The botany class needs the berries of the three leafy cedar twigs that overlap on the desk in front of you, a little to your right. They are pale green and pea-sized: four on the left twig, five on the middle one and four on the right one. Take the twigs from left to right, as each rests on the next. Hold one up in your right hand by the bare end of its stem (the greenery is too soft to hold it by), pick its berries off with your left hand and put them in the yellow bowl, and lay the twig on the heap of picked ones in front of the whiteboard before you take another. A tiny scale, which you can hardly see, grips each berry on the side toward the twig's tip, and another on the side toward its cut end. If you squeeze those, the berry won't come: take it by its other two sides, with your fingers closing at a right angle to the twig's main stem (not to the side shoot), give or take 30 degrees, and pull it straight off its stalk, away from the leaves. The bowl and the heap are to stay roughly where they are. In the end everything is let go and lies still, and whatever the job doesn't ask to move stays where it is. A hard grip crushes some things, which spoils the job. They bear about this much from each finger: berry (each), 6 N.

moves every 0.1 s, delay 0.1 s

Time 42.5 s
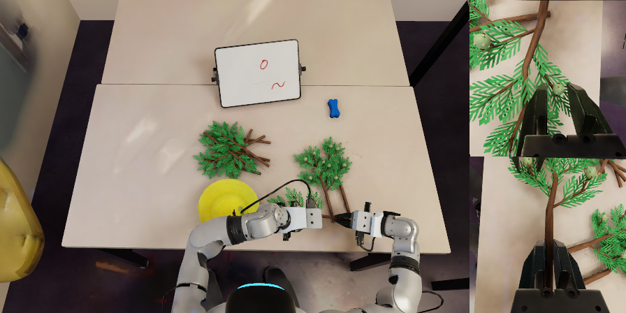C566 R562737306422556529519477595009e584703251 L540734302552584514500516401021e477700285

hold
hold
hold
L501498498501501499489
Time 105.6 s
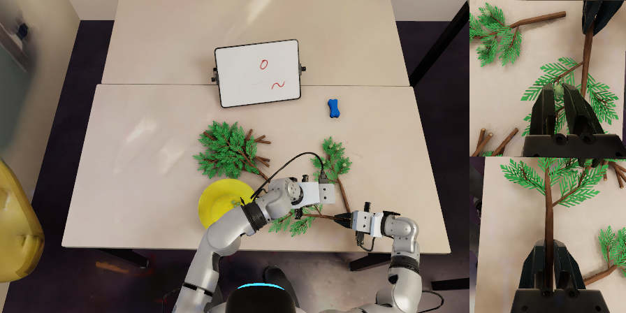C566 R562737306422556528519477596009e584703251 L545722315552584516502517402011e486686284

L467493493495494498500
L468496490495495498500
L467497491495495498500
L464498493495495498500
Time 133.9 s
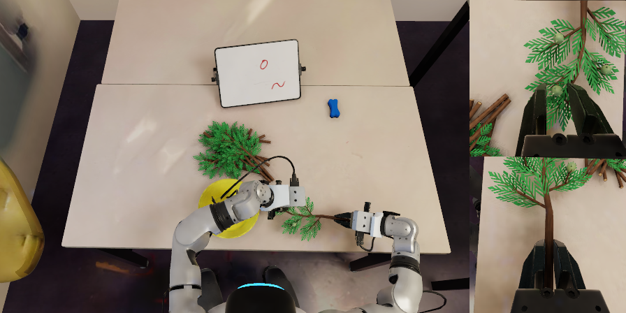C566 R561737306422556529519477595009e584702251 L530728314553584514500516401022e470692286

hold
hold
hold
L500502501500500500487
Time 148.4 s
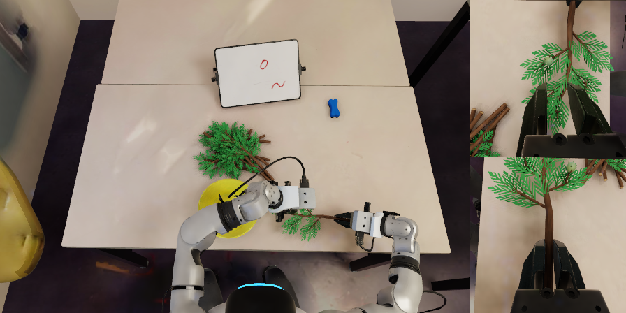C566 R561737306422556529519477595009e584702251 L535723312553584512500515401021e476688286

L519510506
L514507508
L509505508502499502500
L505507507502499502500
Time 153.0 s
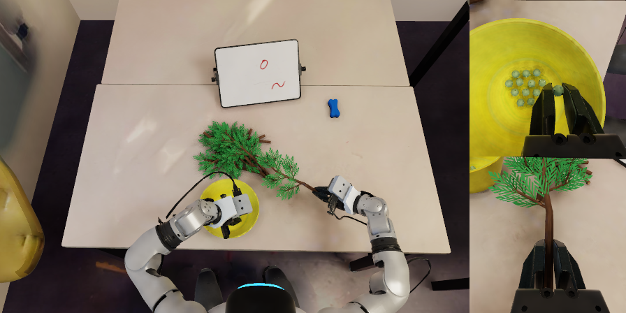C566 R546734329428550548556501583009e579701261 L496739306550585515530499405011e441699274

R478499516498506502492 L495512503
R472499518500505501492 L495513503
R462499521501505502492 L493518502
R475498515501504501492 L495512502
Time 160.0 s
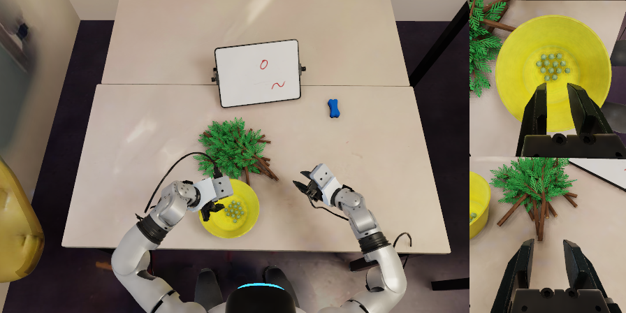C566 R536727335434546560568503573032e579700262 L485722313550585516530499405022e438687273

hold
hold
hold
hold
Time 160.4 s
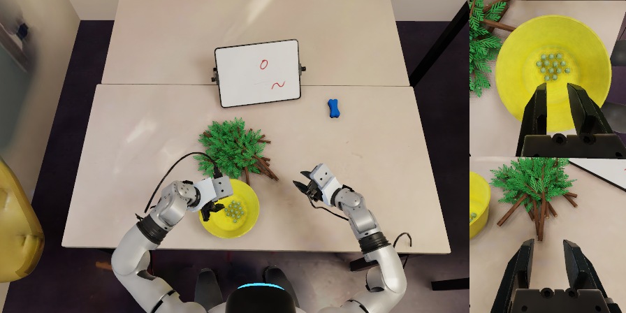C566 R536727335434546560568503573032e579700262 L485722313550585516530499405022e438687273

hold
hold
hold
hold
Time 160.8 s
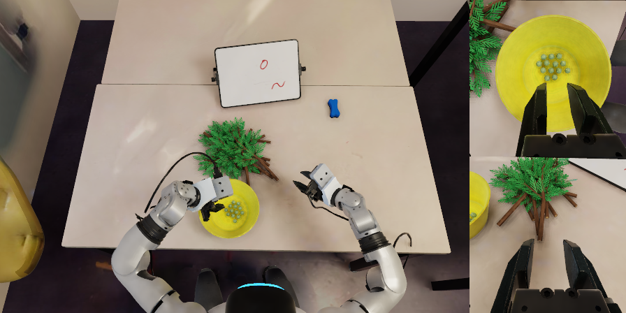C566 R536727335434546560568503573032e579700262 L485722313550585516530499405022e438687273

hold
hold
hold
hold
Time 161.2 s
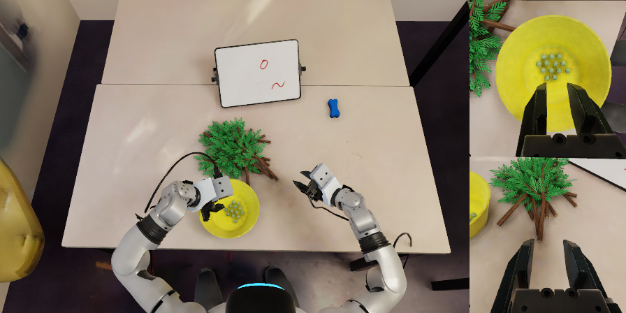C566 R536727335434546560568503573032e579700262 L485722313550585516530499405022e438687273

done
